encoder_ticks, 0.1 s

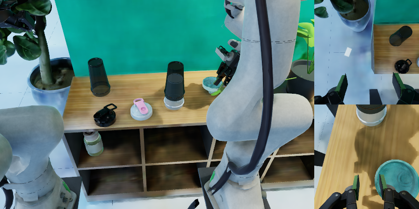R joints 2 20 -23 -128 40 119 -148, 451 -364 358, -14 54 -83, 98 18 -5, 42. L joints 6 -64 6 -160 1 126 9, 350 366 691, 50 1 -86, 3 -100 1, 88. Camera -427 -18 1092, 73 -6 -68, -8 -100 0
2075,2275,1788,589,2504,3398,369,42,2117,1324,2113,230,2055,3480,2147,88

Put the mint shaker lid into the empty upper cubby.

2066,2317,1803,612,2537,3412,345,42,2117,1324,2113,230,2055,3480,2147,88
